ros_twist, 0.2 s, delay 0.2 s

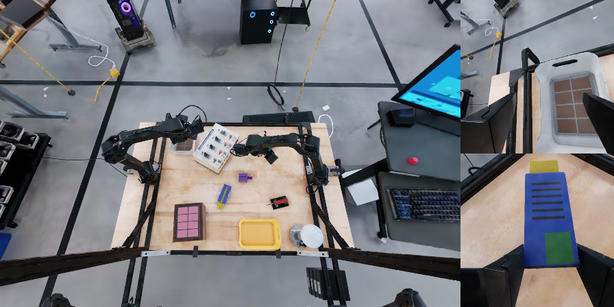R 166 -187 80, 43 -47 -77, -74 -68 1, 44. L 227 293 197, 66 31 -69, -2 -90 -43, 64. Camera -296 20 1054, 40 0 -91, 1 -100 0

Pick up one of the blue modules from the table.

right_twist: {linear: {x: -0.093, y: 0.069, z: 0.012}, angular: {x: 0.08, y: 0.22, z: 0.79}}
right_gripper: {position: 0.030}
left_twist: {linear: {x: 0.000, y: 0.000, z: 0.000}, angular: {x: 0.00, y: 0.00, z: 0.00}}
left_gripper: {position: 0.064}
